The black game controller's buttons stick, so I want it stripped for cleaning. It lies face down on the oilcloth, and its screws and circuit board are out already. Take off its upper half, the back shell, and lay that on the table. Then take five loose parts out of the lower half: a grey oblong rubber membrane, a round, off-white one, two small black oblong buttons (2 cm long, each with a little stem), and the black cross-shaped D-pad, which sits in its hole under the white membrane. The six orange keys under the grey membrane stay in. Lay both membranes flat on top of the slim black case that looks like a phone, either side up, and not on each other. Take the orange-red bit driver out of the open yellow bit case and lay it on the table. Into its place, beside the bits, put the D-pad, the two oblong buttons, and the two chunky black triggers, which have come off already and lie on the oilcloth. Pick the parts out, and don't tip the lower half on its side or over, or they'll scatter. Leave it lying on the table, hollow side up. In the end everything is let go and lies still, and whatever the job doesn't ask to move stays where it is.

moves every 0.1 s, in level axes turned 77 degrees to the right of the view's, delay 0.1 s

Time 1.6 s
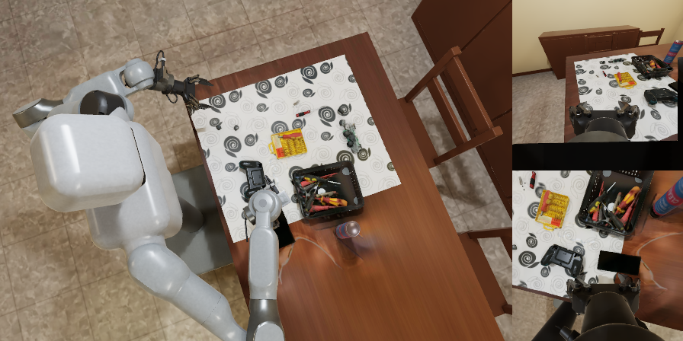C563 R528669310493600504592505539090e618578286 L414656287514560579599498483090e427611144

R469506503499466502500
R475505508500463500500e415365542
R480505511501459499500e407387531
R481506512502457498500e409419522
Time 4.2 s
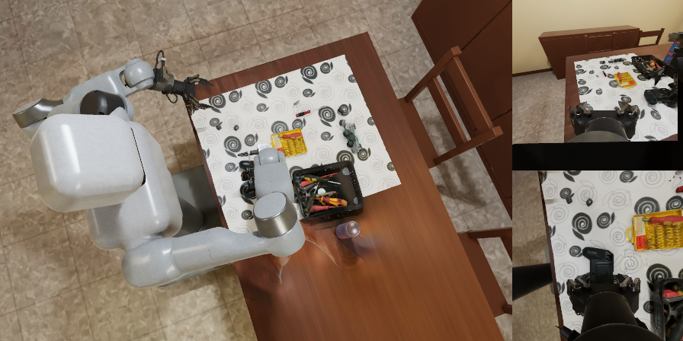C563 R493686309490599487503514599090e554537310 L414656287514560579599498483090e427611144

R500511498500500500474
R500505498500500500474
R499501499500500501481
R499501499499500501494
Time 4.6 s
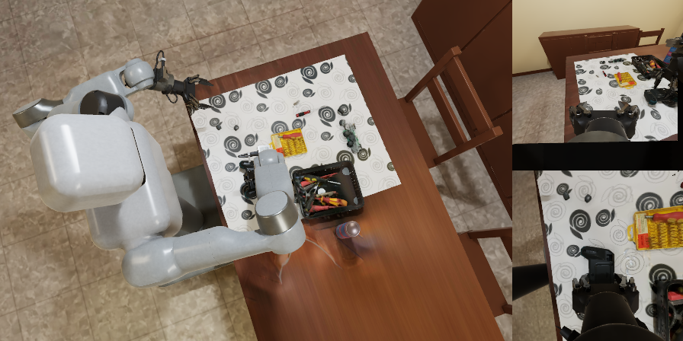C563 R493689309490599487503513599071e553540311 L414656287514560579599498483090e427611144

R499501498499500500494
R501501499500500500494
R501501499500500500504
hold
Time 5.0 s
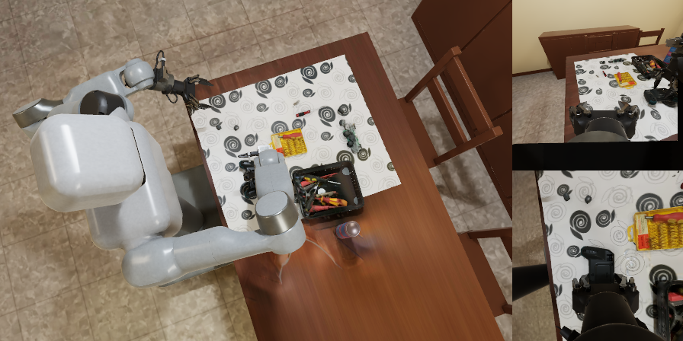C563 R493689309490599487503514599071e553539311 L414656287514560579599498483090e427611144

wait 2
R500489499
R500478499
R509472497
R518472495503500501500
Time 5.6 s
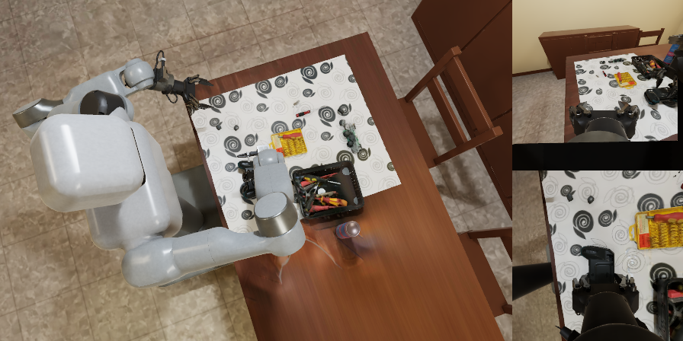C563 R494684308490599486503514599071e557535309 L414656287514560579599498483090e427611144

R539484485505501500500
R554494477506501500500
R563499470505501500500
R564499470505501500500e538482483
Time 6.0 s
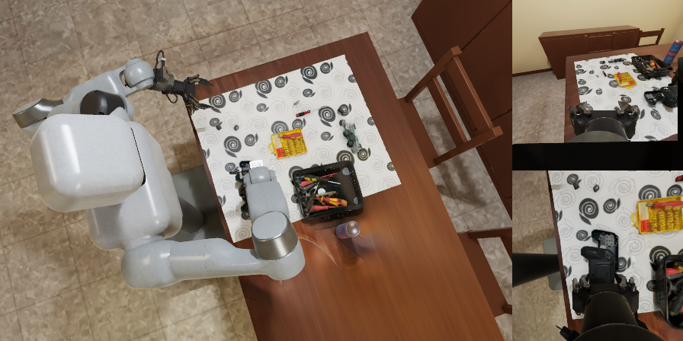C563 R513681300490599494503506600071e568528305 L414656287514560579599498483090e427611144

R555500474505502500500e528485485
R548502477504501499500
R530513485
R518524491501501500500
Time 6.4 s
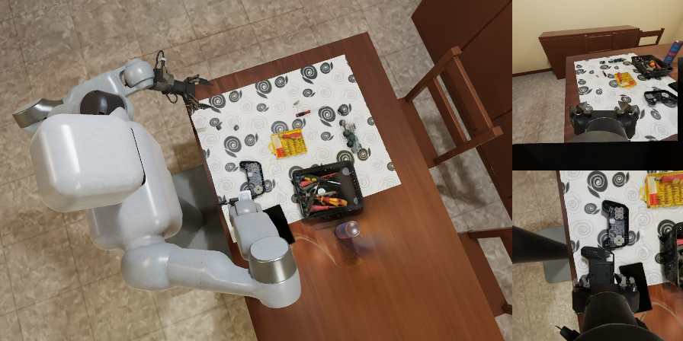C563 R530683292490600500503501600071e578525301 L414656287514560579599498483090e427611144

R507526497
R503523497
R500518500
R499515500
